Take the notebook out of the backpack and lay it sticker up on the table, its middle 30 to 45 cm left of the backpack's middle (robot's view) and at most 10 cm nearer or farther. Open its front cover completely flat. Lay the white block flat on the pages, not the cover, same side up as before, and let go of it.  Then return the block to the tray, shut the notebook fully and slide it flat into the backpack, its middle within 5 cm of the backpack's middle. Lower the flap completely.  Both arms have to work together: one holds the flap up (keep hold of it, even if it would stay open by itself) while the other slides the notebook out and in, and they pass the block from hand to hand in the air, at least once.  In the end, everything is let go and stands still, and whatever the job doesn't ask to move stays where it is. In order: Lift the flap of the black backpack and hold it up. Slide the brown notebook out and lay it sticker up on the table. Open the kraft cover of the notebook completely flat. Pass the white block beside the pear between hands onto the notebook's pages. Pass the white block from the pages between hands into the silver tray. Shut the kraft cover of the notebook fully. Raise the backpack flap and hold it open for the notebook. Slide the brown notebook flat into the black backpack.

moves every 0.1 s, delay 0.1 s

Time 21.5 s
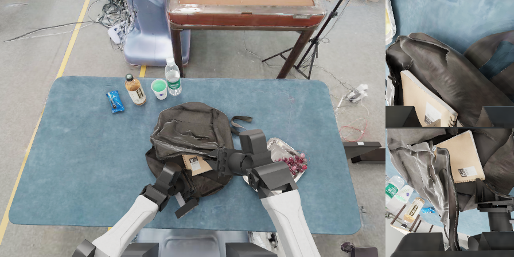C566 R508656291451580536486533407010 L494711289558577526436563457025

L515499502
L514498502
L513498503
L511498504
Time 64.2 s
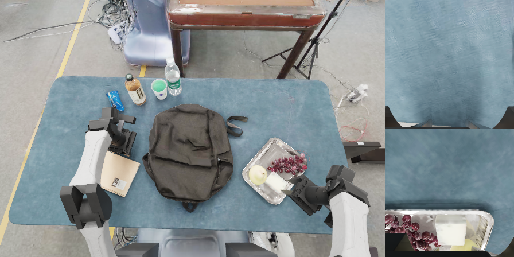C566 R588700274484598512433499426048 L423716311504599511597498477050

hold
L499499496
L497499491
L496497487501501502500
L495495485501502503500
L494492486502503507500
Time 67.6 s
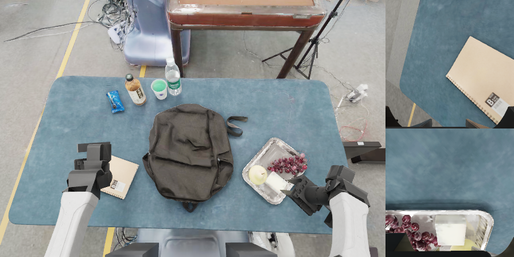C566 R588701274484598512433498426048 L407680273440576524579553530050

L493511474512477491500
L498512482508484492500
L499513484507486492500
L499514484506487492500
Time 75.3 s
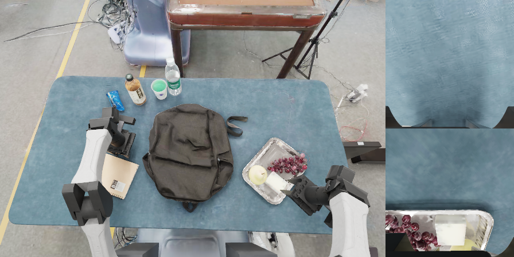C566 R588701274484598512433498426048 L421717309502600505598500478050

L497493490
L496491491
L496489491
L495487492500499502500
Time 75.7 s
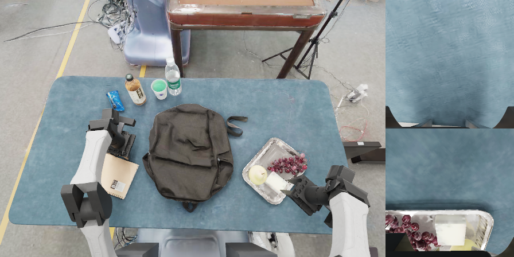C566 R588701274484598512433498426048 L421717307502600504597499478050

L495485492501499503500
L494482491502501505500
L493479491504502508500
L492476493506504511500
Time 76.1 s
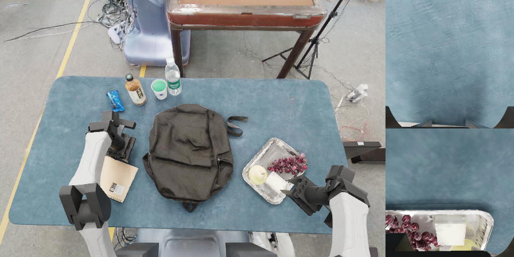C566 R588701274484598512433498426048 L421717303501600501597499477050

L491472494507505514500
L492470494508506517500
L494471495508508519500
L493471493507509520500
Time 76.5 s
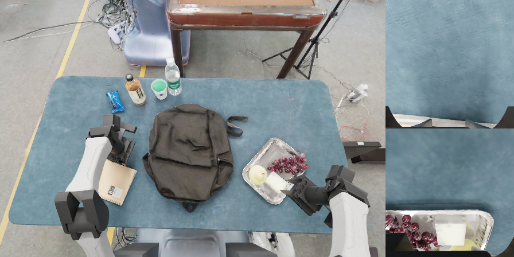C566 R588701274484598512433498426048 L419714300489599506595512471050

L491473492506509521500
L489470490507506522500
L487466490508505523500
L486459489510501523500
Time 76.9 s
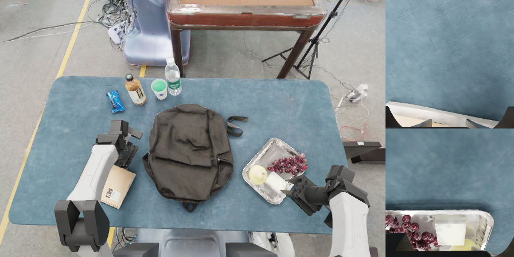C566 R588701274484598512433498426048 L419711296473596511589529464050

L485454490512499523500
L484453489513496522500
L484453487513494521500
L485457483512490517500
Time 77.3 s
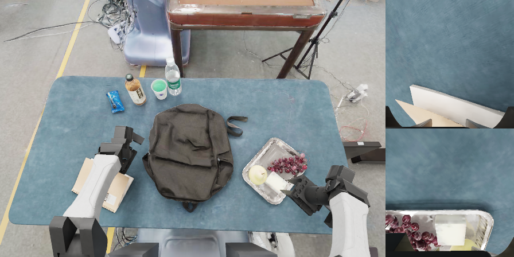C566 R588701274484598512433498426048 L415701292456588519581548466050

L485461480512486513500
L486464477513484510500
L486466475512482508500
L487469474514480505500
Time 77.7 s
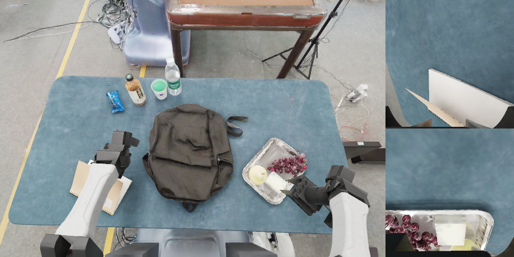C566 R588701274484598512433498426048 L413694286446582520579557478050

L487472475516478502500
L488476475518477499500
L487479475520475498500
L488481476520475497500
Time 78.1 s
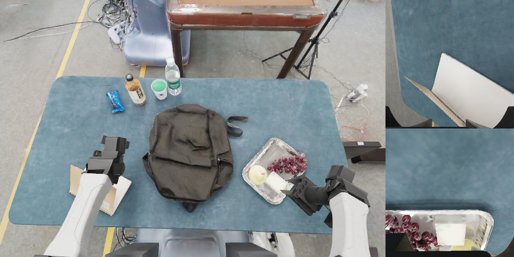C566 R588701274484598512433498426048 L410688278442579519581559503050

L489482476520475496500
L490484477520476496500
L490486477520476495500
L492489478519476494500
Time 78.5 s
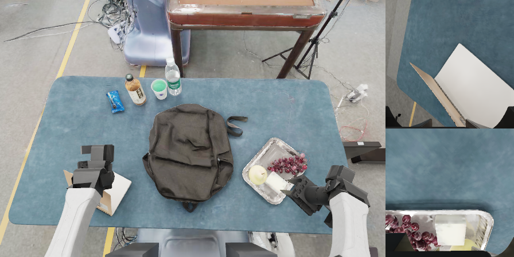C566 R588701274484598512433498426048 L407685271441578519580554528050

L492492480519476492500
L494494482518477492500
L496495484516480492500
L498495488514483493500
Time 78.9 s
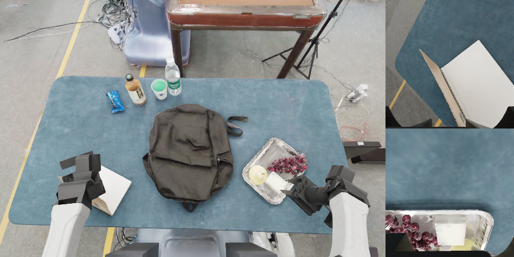C566 R588701274484598512433498426048 L404685264441579517572542555050

L500495493511488495500
L500494494510490496500
L499495494510490496500
L497494492510489496500
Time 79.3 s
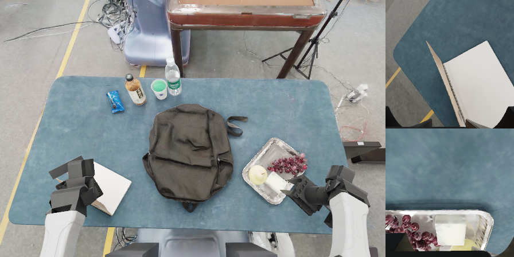C566 R588701274484598512433498426048 L403685261443580517568535564050

L497493492511488496500
L498493494510490497500
L500494497508493498500
L500494499506495499500
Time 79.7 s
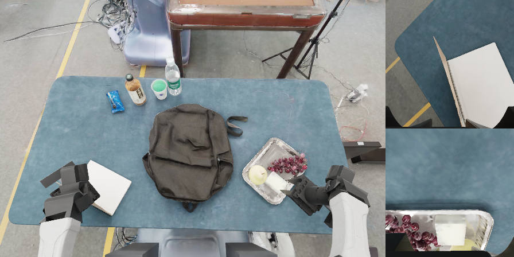C566 R588701274484598512433498426048 L402685259444581517563529572050

L500494500505496499500
L500493501505497499500
L499493501505497500500
L499493500505497500500
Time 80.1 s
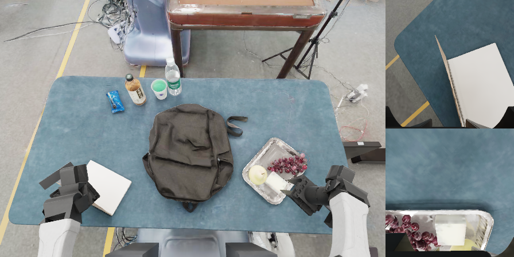C566 R588701274484598512433498426048 L403685259444581517562528573050

L499494500504498500500
L499496501
L500498501
hold
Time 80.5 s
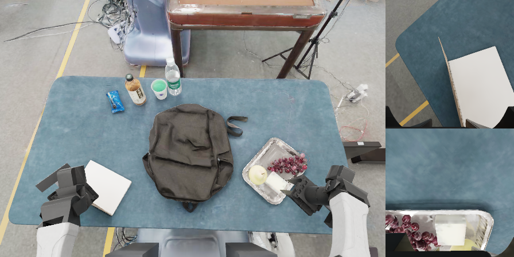C566 R588701274484598512433498426048 L402683258444581518561526575050

hold
L490501502507496499500
L480503503514492497500
L475506499515490496500
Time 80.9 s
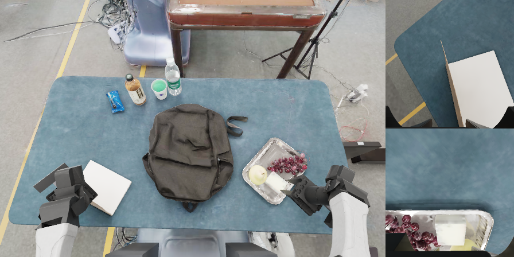C566 R588701274484598512433498426048 L399683261443578523557518580050

L480508496512492495500
L486510497509495495500
L494508497505498496500
L496507498504499497500
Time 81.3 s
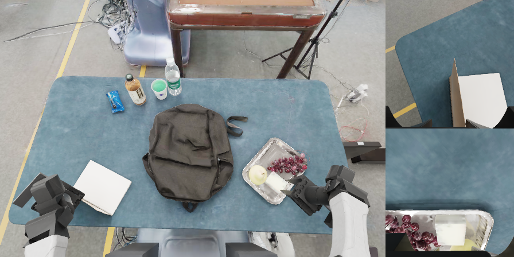C566 R588701274484598512433498426048 L392684260442576528549505587050

L496506499504499497500
L494506498504498497500
L494506498504498497500
L495506499504498498500
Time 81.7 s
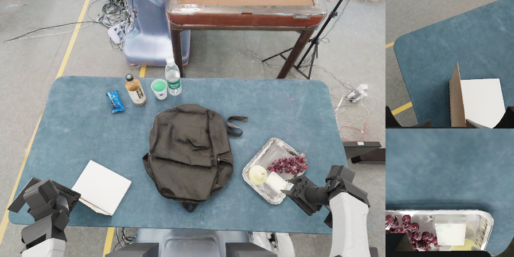C566 R588701274484598512433498426048 L389685260443576531546498589050

L495506499504498498500
L497506498503498498500
L499506498
L501505498
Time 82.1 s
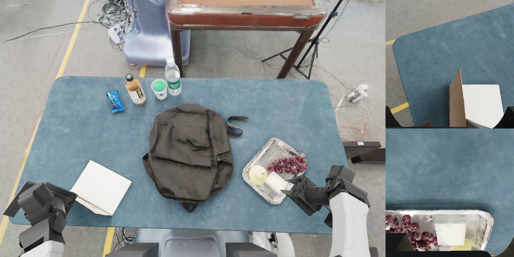C566 R588701274484598512433498426048 L387685260442574534543492590050

L502504498
L501504498
L501504498
L501504498
L501503498
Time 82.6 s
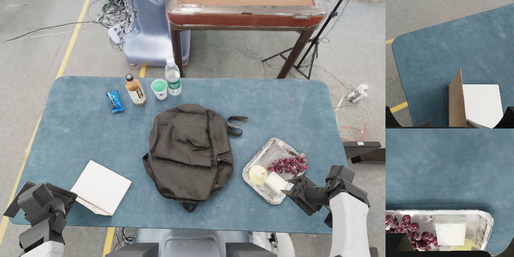C566 R588701274484598512433498426048 L387686260443575534543492590050

L501502499
hold
hold
hold
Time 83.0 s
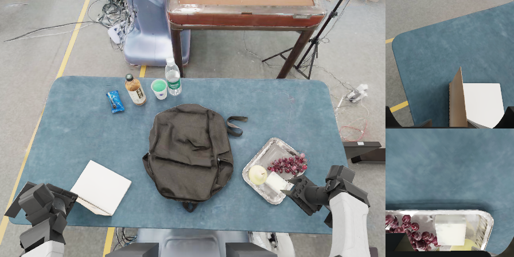C566 R588701274484598512433498426048 L387686260443575533543492590050

hold
L500500500500500500460
L500500500500500500460
L500500500500500500465
L500500500500500500487
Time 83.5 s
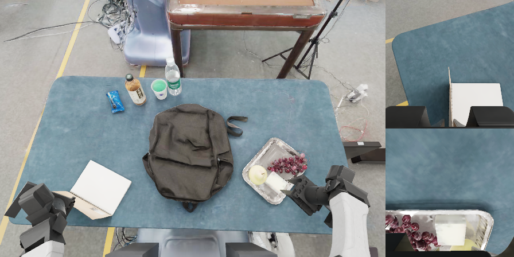C566 R588701274484598512433498426048 L387686260443575534543492590001

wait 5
L501499501
L501498502
L502497510499500500499
L503496517498499501499
L504496525497499502499
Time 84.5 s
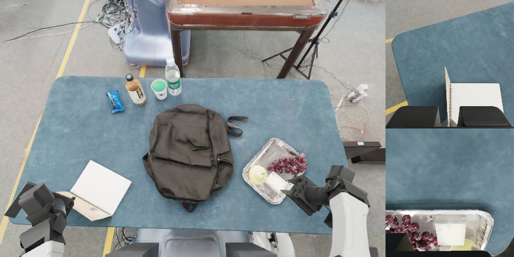C566 R588700274484598512433498426048 L387686260443575532543494590001

L504496532497499502499
L504496535498498501499
L505496536498498501499
L505495535499498502499
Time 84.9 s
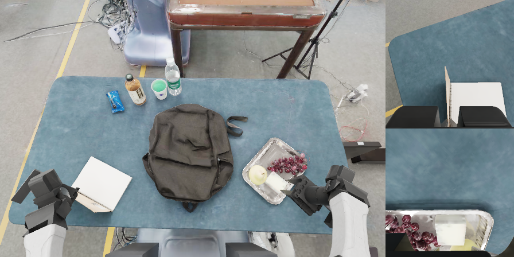C566 R588700274484598512433498426048 L388686267441576528543499590001

L504495532499498502499
L503495528
L502495522
L502495520501498501499
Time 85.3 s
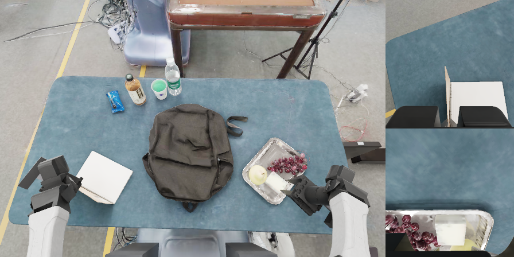C566 R588700274484598512433498426048 L389687274440576525542503591001

L502495519
L503495521
L503495520501499502499
L503495521
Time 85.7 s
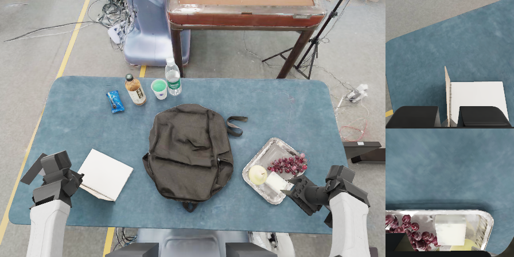C566 R588700274484598512433498426048 L389687277439576523541505591001

L502495520
L502495518
L502495515
L502495513
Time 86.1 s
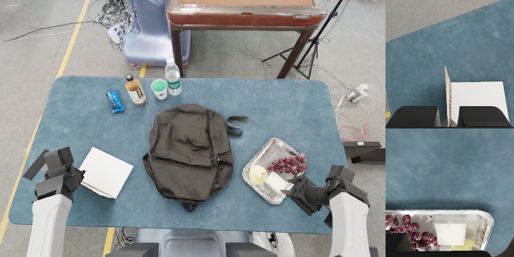C566 R588700274484598512433498426048 L389687279439576522540506591001

L502495513
L501495513
L501495510
L500496505
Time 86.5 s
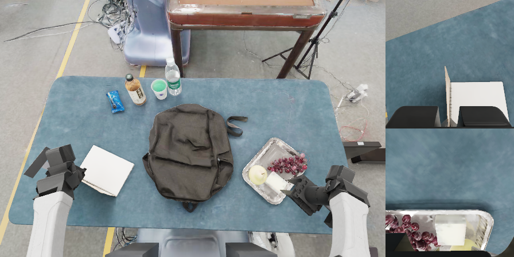C566 R588700274484598512433498426048 L390686281439576523540504591001

L499497502
L498498500
L498498500
L498499500
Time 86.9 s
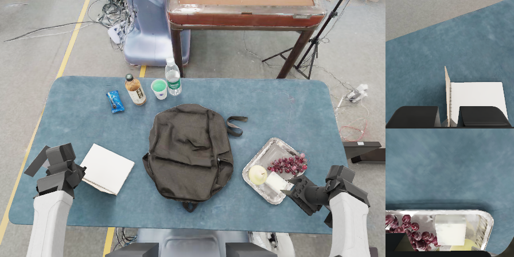C566 R588700274484598512433498426048 L390686282439575524540504591001

hold
hold
hold
R500500501500500500526 L499500499499500500540
R500500501500500500526 L499500499499500500540
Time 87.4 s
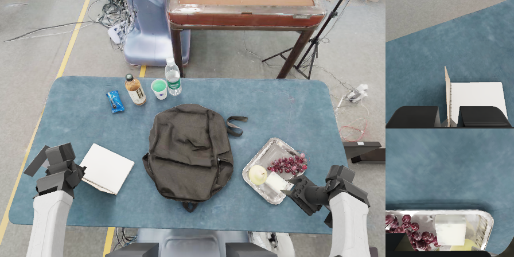C566 R588700274484598512433498426060 L390685282438575524540504592010

R500500501500500500514 L500501499499500500540
R501500500 L501504498498501499519
L502504498
L502504498
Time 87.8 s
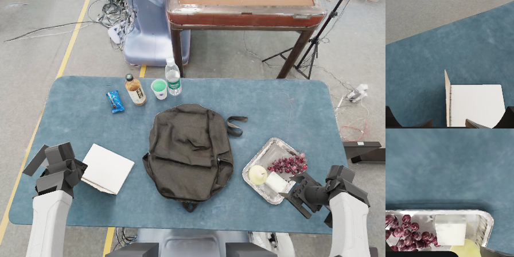C566 R588700274484598512433498426074 L389685282437574524539504592050

L502503499
L502502500
L506502492503501492500
L510501484508502486500
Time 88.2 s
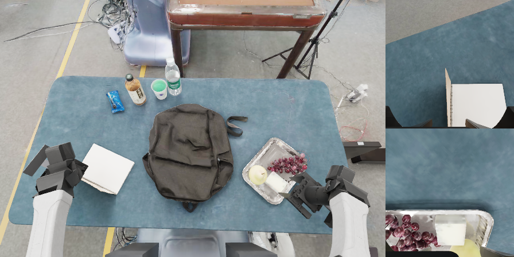C566 R588700274484598512433498426074 L390685282438575523540504592050

L515500477511503480500
L516496473514503478500
L518495477516504477500
L520499477515505476500
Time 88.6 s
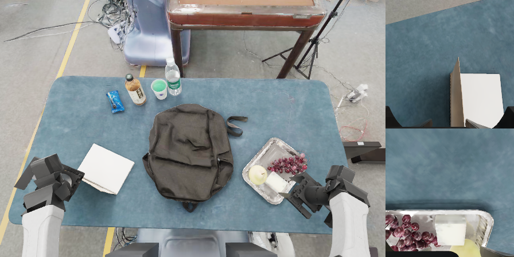C566 R588700274484598512433498426074 L392685275452582531539489591050

L515503478517506477500
L510506478519507479500
L506507478520508481500
L505508478521509482500
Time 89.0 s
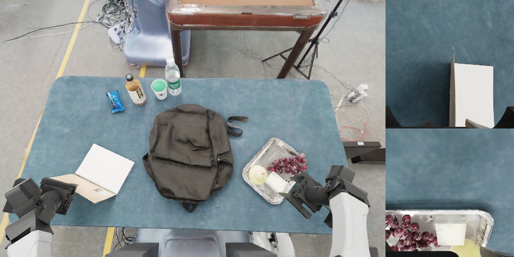C566 R588700274484598512433498426074 L392687266471583547533463587050

L504512477521509483500
L503517475521510485500
L504521475519510487500
L504523477517510490500
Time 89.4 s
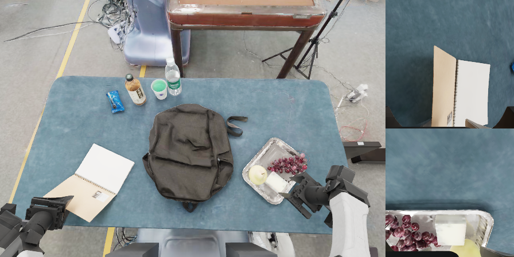C566 R588700274484598512433498426074 L388692258482577561527444578050

L505525482512509493500
L505529485508508496500
R501508504 L505530486505506498500
R502516507500502500500 L503531485504505499500
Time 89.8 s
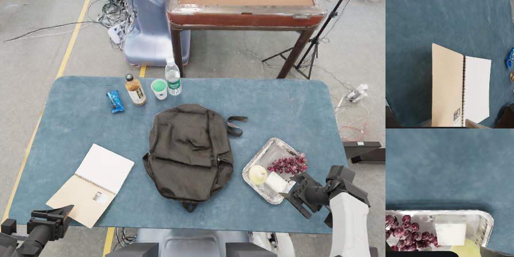C566 R588700274484598513433499426074 L386701252491570570527434570050

R501523507 L500525481502503499500
R496530503497502502500 L498519478502503500500
R491534498495501503500 L505504476498502503500
R489535496495501504500 L515495475494502505500
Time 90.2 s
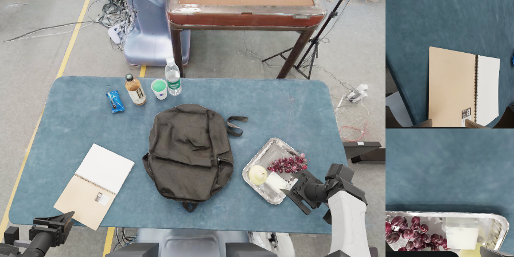C566 R590704278487598517432503427074 L385707246492570571527433569050

R488533496495500503500 L524484482491502509500
R487529496495500503500 L523479488489500513500
R487526496495499503500 L523483491488499511500
R489521495496500503500 L517494493490498506500
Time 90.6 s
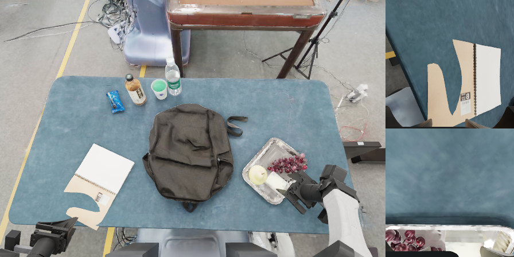C566 R590710279486598516431502428074 L392700242489575566534441573050

R489518494496500503500 L512498493491496504500
R490519493495500503500 L511497494491496504500
R490519493495500502500 L512493495492497505500
R490519493495499502500 L509492495494496505500
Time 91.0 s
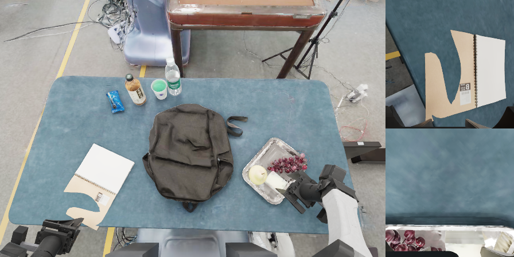C566 R590711279486598517431503428074 L399698241487581558536450578050

R490519493495500502500 L504491496495496505500
R490518492495499502500 L502491498496496505500
R491518492494499502500 L501490499497497506500
R491518492494499502500 L502489499498497506500
